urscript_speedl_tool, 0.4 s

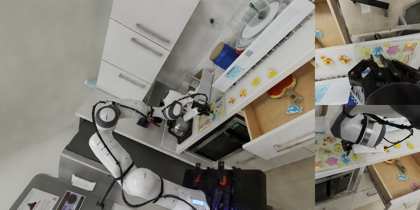R -210 510 951, 3 99 15, -83 -6 56, 32. Camera 567, -32 16 93, 46 89 0

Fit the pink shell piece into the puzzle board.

speedl(in_tool([0.042, -0.115, -0.014, 0.02, 0.03, -0.09]), a=5)
rq_move(162)
